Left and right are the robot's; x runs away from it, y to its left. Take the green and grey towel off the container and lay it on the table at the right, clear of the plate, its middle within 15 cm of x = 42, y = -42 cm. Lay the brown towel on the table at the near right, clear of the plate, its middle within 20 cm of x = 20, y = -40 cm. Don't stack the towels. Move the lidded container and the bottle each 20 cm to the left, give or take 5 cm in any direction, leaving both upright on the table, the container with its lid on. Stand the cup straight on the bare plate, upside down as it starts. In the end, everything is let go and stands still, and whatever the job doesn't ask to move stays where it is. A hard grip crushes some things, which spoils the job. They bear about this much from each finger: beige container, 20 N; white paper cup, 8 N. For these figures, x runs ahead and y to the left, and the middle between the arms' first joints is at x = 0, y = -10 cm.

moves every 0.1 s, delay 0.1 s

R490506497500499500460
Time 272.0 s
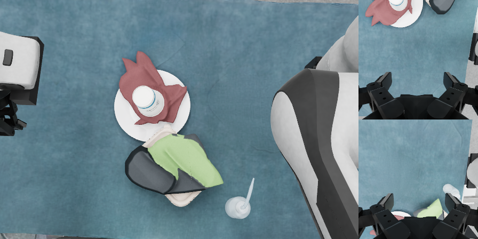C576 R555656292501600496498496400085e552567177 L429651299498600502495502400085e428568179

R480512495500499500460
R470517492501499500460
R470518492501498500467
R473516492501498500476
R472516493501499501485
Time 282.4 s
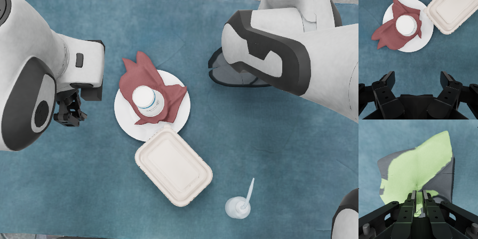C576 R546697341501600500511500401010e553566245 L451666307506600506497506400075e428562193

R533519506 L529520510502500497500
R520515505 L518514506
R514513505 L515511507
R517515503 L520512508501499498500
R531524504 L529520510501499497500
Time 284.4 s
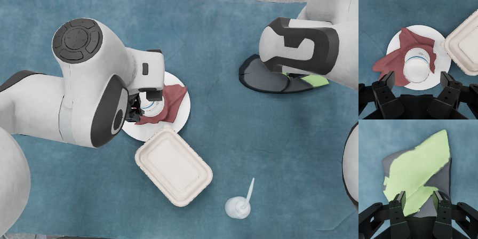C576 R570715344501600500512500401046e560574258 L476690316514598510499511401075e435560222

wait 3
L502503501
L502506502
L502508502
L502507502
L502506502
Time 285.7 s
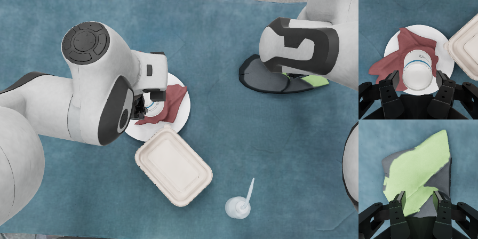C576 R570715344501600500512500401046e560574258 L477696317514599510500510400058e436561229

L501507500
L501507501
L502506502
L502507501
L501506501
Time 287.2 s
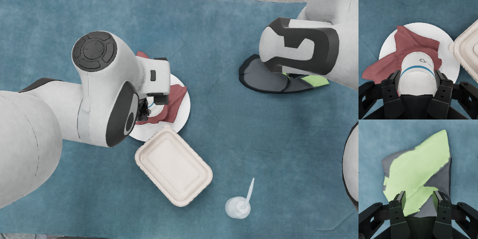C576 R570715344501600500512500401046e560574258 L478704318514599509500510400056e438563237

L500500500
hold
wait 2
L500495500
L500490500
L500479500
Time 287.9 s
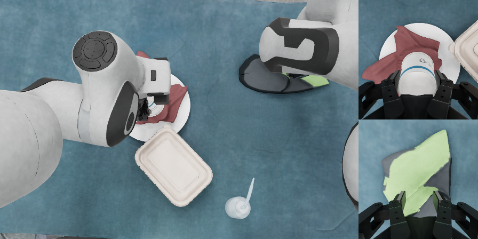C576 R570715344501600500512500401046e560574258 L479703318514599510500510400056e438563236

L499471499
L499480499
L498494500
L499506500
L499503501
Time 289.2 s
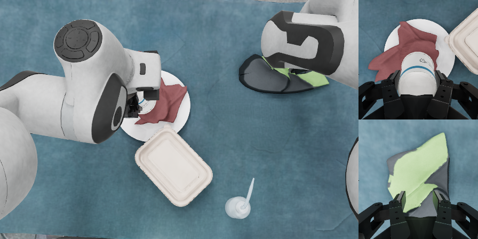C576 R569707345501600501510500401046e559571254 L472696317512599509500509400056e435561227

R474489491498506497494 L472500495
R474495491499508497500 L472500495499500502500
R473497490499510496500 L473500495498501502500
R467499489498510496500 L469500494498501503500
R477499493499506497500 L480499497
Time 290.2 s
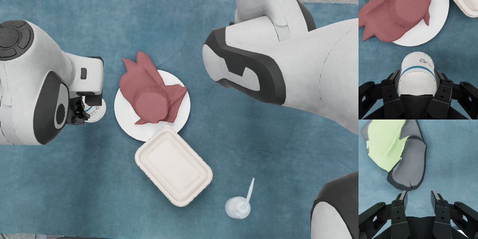C576 R540703337511599494480496402040e549568248 L443696312505600503499503400056e430560220

R479499493499510496500 L478500497499500502500
R463500489498510496500 L467500494498500503500
R474499494499506498500 L479500496
R483499495499507497500 L487500497
R478500493498509496500 L485500497499501501500
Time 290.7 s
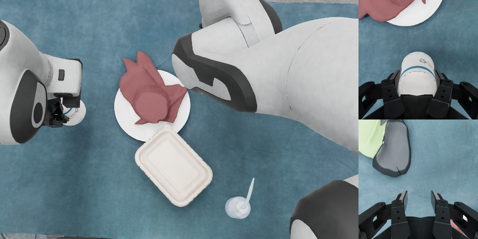C576 R527703333515598491466496406040e545568248 L432696311501600501499501400056e429559219

R463500490498510496500 L477500496
R475500494499506498500 L485499498499500501500
R483499495499506498500 L497500500
R477500493498510497500 L503500500
R461499489498510496500
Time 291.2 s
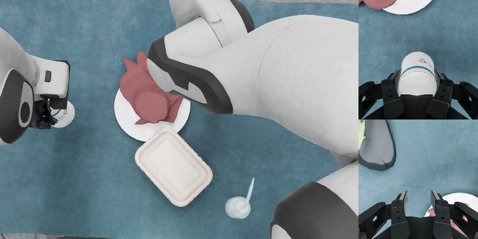C576 R515703330518597486451497413040e541570250 L425696310500600500499500400056e428559219

R474499493498506497500
R482499495499507498500
R477500494498510497500
R462500489498510496500
R473499492498506497500
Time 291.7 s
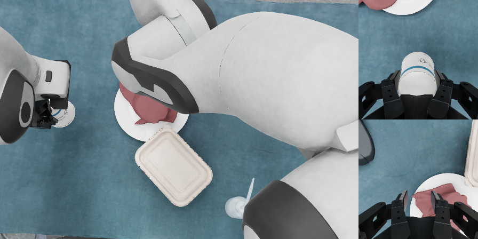C576 R500703326522596481438498422040e536572253 L426696310500600500499500400056e428559219

R481500495499506498500
R481501494498509498500
R471503491498509497500
R476501493498507497500
R490506498499503499500
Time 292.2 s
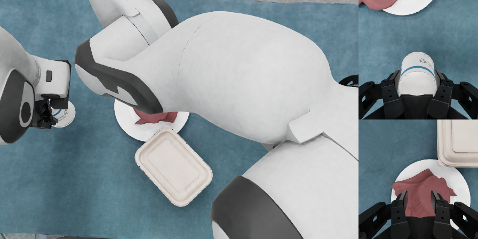C576 R486704322523594475427500431040e530576256 L426696310500600500499500400056e428559219

R498510500
R498512498
R498509499
R498506499
R498506499
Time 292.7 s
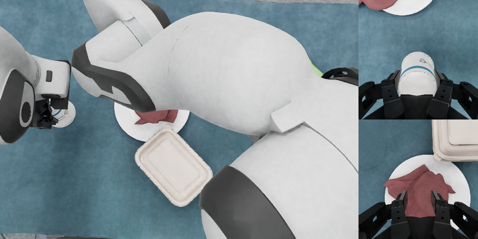C576 R484708322523594474426500433040e528579259 L426696310500600500499500400056e428559219

R498507499500501499500
R498507500
R499505501
hold
hold
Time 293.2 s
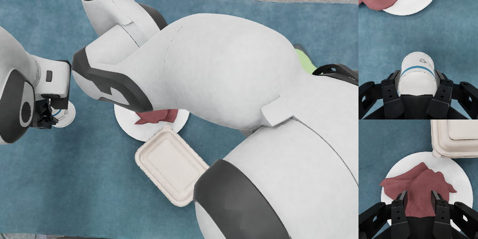C576 R484712322523594474425500433040e527581260 L426696310500600500499500400056e428559219

hold
hold
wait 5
R500503499
R499506500
R499506500
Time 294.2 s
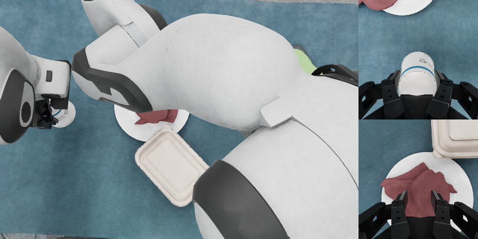C576 R484712321524594474426500433040e527581260 L426696310500600500499500400056e428559219

R498507501
R498507501
R498507501
R498507502
R498507502
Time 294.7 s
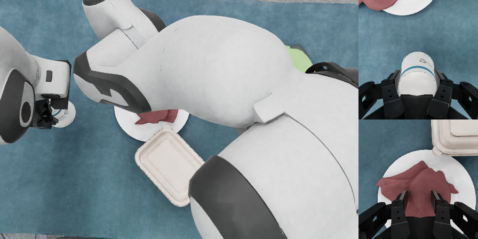C576 R483715321524594474426500433040e526582261 L426696310500600500499500400056e428559219

R499506502
R499507501
R499507502
R499506501
R499507501
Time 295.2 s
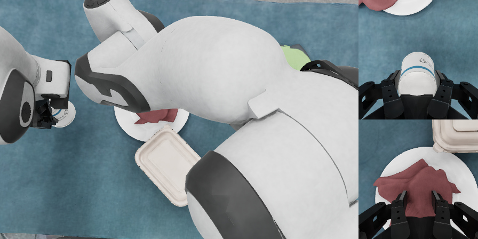C576 R483718321524594474426500433040e525583263 L426696310500600500499500400056e428559219

R500507501
R500506501
R500507501
R500509501
R500500500
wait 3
R500501500500500500460
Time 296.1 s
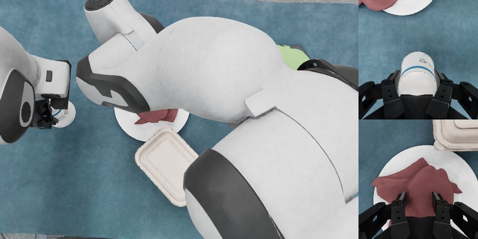C576 R483719321524594474426500433040e525584263 L426696310500600500499500400056e428559219

R500500500500500500460
R500500500500500500463
R500500499500500500472
R501499501500500500481
R501498501500500500489
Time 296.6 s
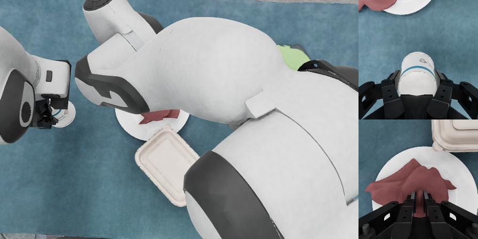C576 R483718321524594474426501433011e525583263 L426696310500600500499500400056e428559219

R500496501500500500490
R500494501500500500490
R500484500
R500474500
R499458499
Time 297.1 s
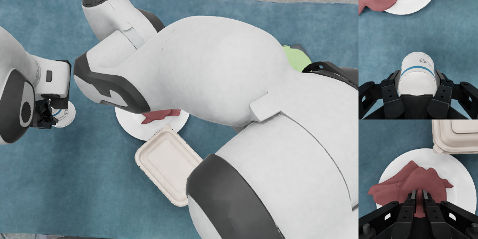C576 R483714322524594474425501433010e526582261 L426696310500600500499500400056e428559219

R499449499
R499444499
R500443499
R500447499
R500450499
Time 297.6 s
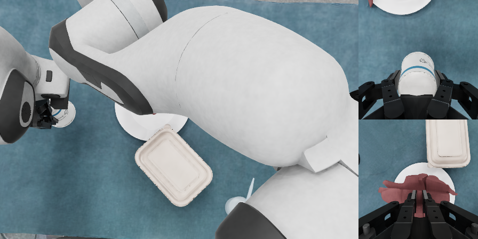C576 R483687322524594475425501433010e531573251 L426696310500600500499500400056e428559219

R499473499
R499493499
R499506500
R499503501
R500497501
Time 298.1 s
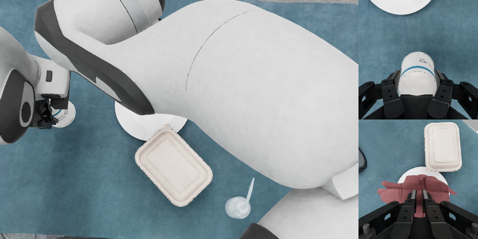C576 R483678322524594474425501433010e532571248 L426696310500600500499500400056e428559219

R500497499
hold
hold
hold
hold
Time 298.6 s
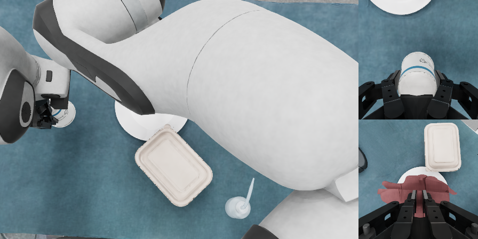C576 R483677321524594474425501433010e532570248 L426696310500600500499500400056e428559219

hold
hold
hold
hold
hold
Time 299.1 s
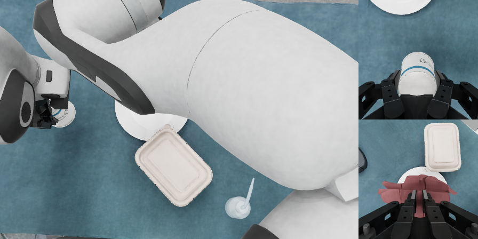C576 R483677321524594474425501433010e532570248 L426696310500600500499500400056e428559219

hold
hold
hold
hold
hold
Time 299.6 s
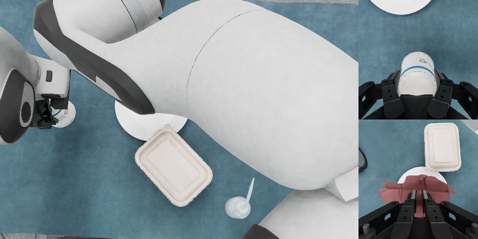C576 R483677321524594474425501433010e533570247 L426696310500600500499500400056e428559219

R515502501499499501490
R530503501498497501490
R540504500498497501490
R536503499499497501490
R533503498500497500490
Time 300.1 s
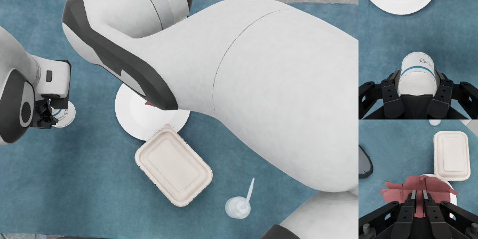C576 R495678322523593472428497431010e536569246 L426696310500600500499500400056e428559219

R523502499
R525502498499497501490
R529502497498496501490
R539503496499497501490
R526502498
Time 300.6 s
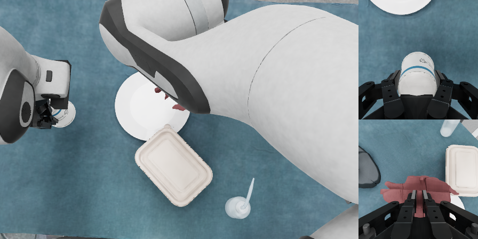C576 R510680321524593471431495428010e541566242 L426696310500600500499500400056e428559219

R522502494500497500490 L508501502
R527503493499497500490 L516502503
R538504492499498500490 L523503505
R527502495 L515502504
R521502491500497500490 L518502505
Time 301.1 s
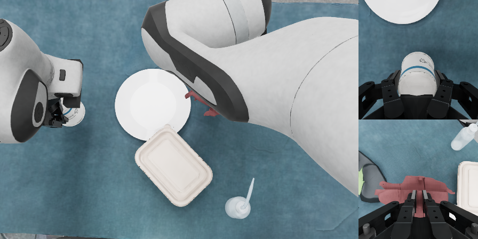C576 R525681318524592470434493425010e545564237 L432697311500600500498500400056e429560221

R524503488499497500490 L527503506
R536503485499497500490 L538504507
R525502491 L525503505
R520502488500498501490 L520503505
R523504484499497501490 L525503506
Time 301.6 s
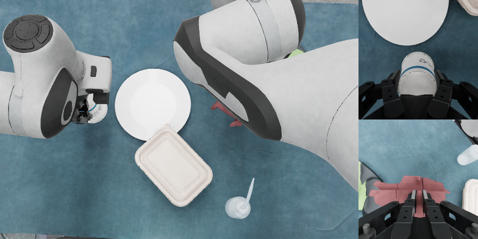C576 R537683312524592469437491423010e549562231 L445698313500600500499500400056e431560226

R534504481499497501490 L537505507
R523502488 L525503506
R518505487500498500490 L520502506
R521509482 L525503506
R530512477500499500490 L537505507
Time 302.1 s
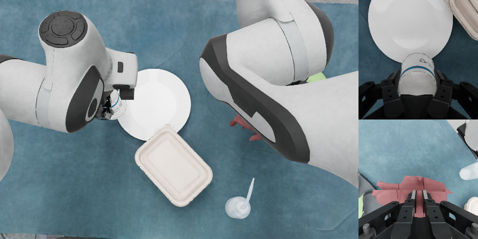C576 R549685304525591468440488421010e551560225 L459700316500600500499500400056e434561231

R521506485 L525504505
R515508485 L518502506
R516513481 L522502506
R524518475 L534504507
R518511484 L523504505
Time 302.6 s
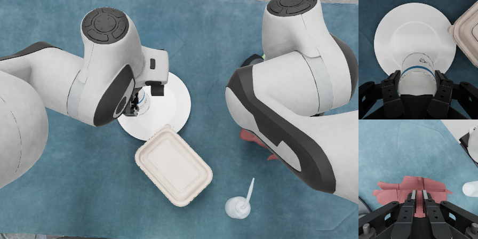C576 R560691294525591468441488421010e554560220 L474702318501600500499500400056e437563238

R514511486 L509506503
R515516483 L504509502
R522523476 L509512502
R515515484 L508509503
R513513487 L502508502
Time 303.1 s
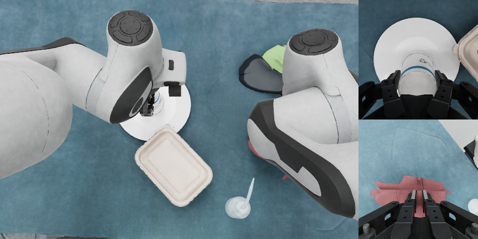C576 R569700284524591468440488421010e556560217 L480707320500600499499499400056e439566244

R514516485 L499510501
R518522480 L500513500
R514519485 L500511501
R509513491 L500504501
R508511493
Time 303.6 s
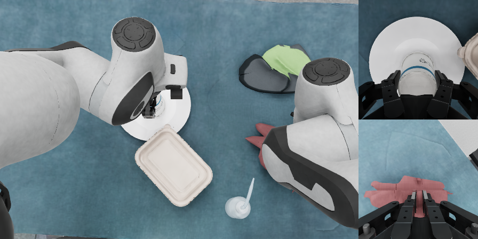C576 R576707277524592468441488420010e557560219 L481712320500600499499499400056e440568249

R506511492
R505509494
R505506496
R504506496
R504506495
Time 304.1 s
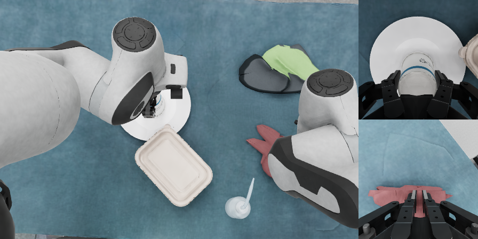C576 R579712274524592468441488420010e558560221 L481712320500600500499500400056e440568249

R504506495
R504505496
R502504498500499500536 L500500500500500501518
R500501499500499500536 L500499500500500501518
R500500500500500500535 L500499500500500500515
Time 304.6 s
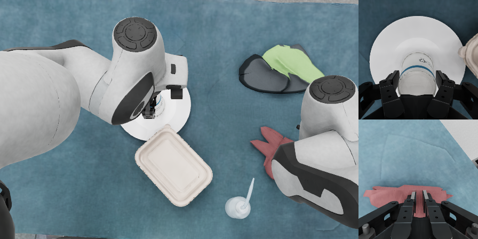C576 R580714272525592468441488420016e558560223 L481712320499600500499500400064e440568249

R500500500500500500527 L500500500500500500506
R500500500500500500518
R500500499500500500510
hold
hold
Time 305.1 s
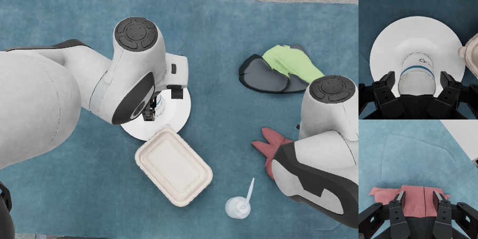C576 R580714272525592468441488420046e558560223 L481712320499600500499500400075e441568248

hold
hold
hold
hold
hold
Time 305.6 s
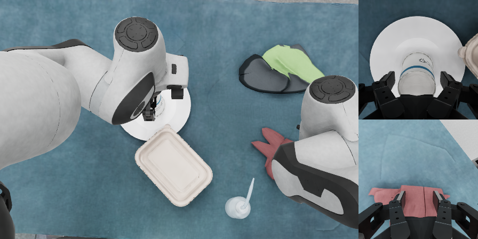C576 R580714272525592468441488420046e558560222 L481712320499600500499500400075e440567248

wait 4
R499487500 L500486500
R499473500 L500473500
R496469500500499501539 L503463495499499500510
R493478500499499502539 L506464491498497501510
R493491500499500501536 L506477491498497501507
R493494502500496506528 L512483487496494503500
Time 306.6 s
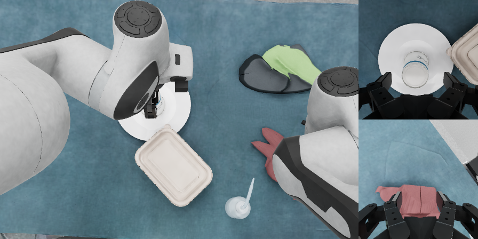C576 R579703272524592469442488419062e558560208 L482698319498600499501499400085e439563238

R491494502501492511519 L518486480494490504500
R493496500501495510511 L518487483495492503500
R492498500501495510500 L518494483497494502500
R489498502501492512500 L518503479497494502500
R490497503501494510500 L520505480498496502500
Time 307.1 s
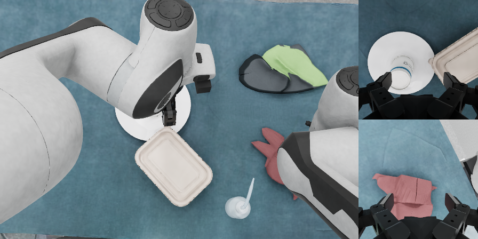C576 R575701273512595473454481413085e559560203 L491693310493599491515492401085e440563235

R490498502501494510500 L518503484497493503500
R486500502501491513500 L512504487494489504500
R484498503502491516500 L518507483492487505500
R484497501502491516500 L524507480492486506500
R483498499501490516500 L523507479493486506500
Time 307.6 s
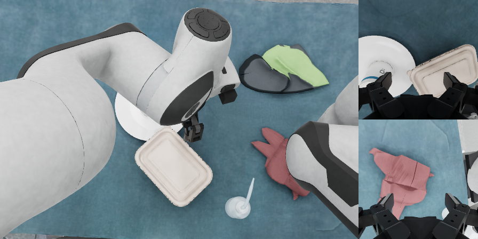C576 R568700275494597476474476407085e563561199 L500697300488597481534486407085e444565239

R483498497501490515500 L523508479493486506500
R484497496502491515500 L523510477493487505500
R485496495502492515500 L525511477492487505500
R491498496501495509500 L516506486495492503500
R493499497501494509500 L515506487495493503500
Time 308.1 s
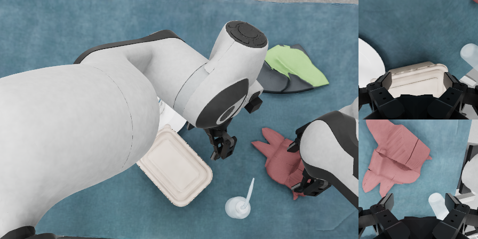C576 R560699273473594477496475403085e568562197 L512702289485593466557480420085e450569247

R491498497501491512500 L518507483495489504500
R494498498500495510500 L516507485496493503500
R496498498501495509500 L507503495
R492499496502491512500 L497497502
R491499493501491516500 L497497501
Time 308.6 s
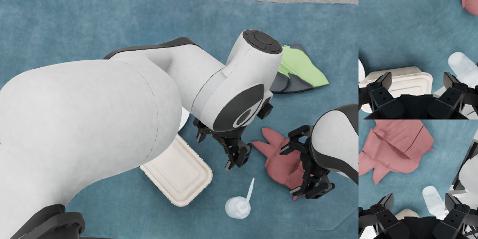C576 R556698270460588475513478403085e571563198 L518705284485590460566479428085e454572251

R492498494501491515500 L499499498
R491498494501490515500e508500514
R491497493502490515500
R492498493501491514500
R494498494501493511500
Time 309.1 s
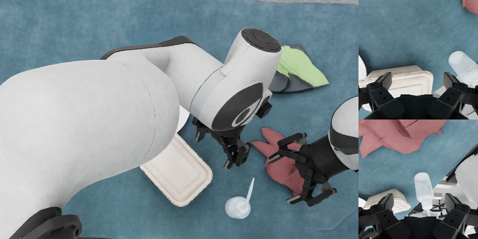C576 R551697266442575468536488407085e575563203 L517704284485590460566479428085e454572250

R495499496501494509500
R496498496501496508500
R497498496501496508500
R496499496501495507500
R496499496501495507500
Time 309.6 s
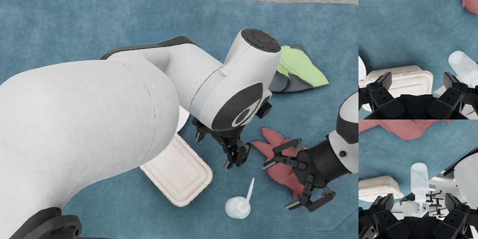C576 R548696262435566463547497412085e576563209 L517704284485590460566479428085e454572250

R498499499500497505500
R500499501e494498508
R501500502
hold
hold
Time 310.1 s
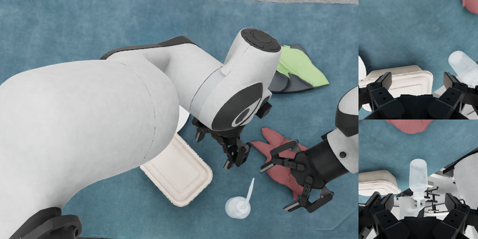C576 R547696261433563461550500413085e574562213 L517704284485590460566479428085e454572250

hold
hold
hold
hold
L499514499
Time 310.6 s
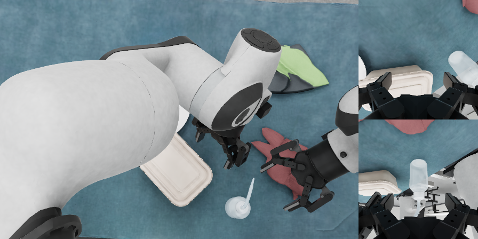C576 R547696261432563461550500413085e574562214 L517704284485590460566479428085e454572251

L497528498
L496537497
L496535497
L492517494
L488506491501501500500
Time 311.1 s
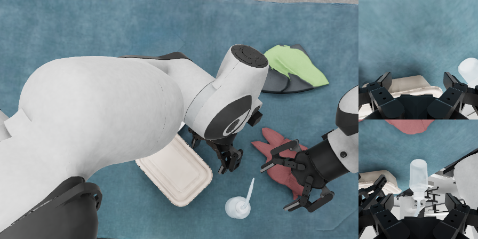C576 R547696261432563461550500413085e574562214 L515717282485590459566478428085e456576255

L481500484501507500500
L478500479500512500500
L474501477500514500500
L473501480501515499500
L469500483501516500500
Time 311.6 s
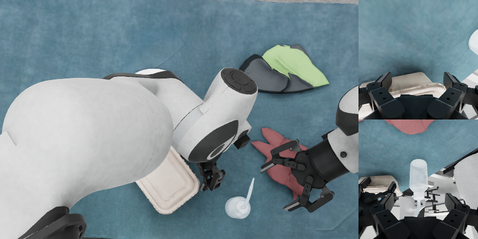C576 R547696261432563461550500413085e574562214 L504718272478590462552478417085e454572250

L468500484501516500500
L468500488501516500500
L466500490501517500500
L465500493500517500500
L466501496500517500500
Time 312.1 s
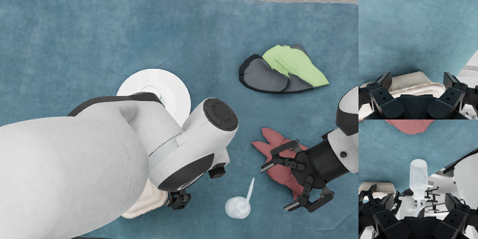C576 R547696261432563461550500413085e574562214 L487718265467590471524478405085e449566240

L465501499501516499500
L464501499501516499500
L479500500501509500500
L482500501501508500500
L483500503500510500500
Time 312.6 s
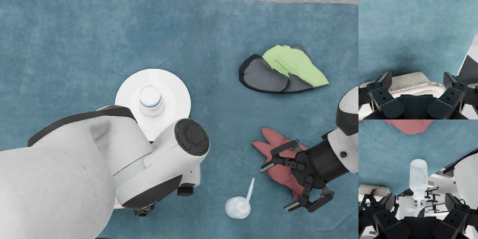C576 R547696261432563461550500413085e574562214 L471718264461590480499478402085e444563233

L477501501501509500500
L487500502501505500500
L492500501501505500500
L491500501500505500500
L488500501500505500500
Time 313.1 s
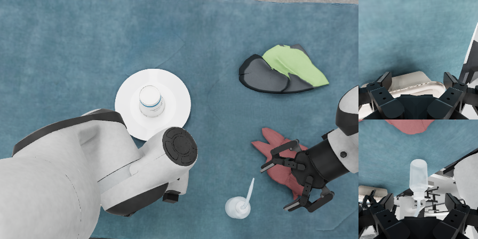C576 R547696261432563461550500413085e574562214 L463718265459590485487478403085e442562230

L490501502500504499500
L493501502501503499500
L494500501501503500500
L493500501501504500500
L493500502500504500500
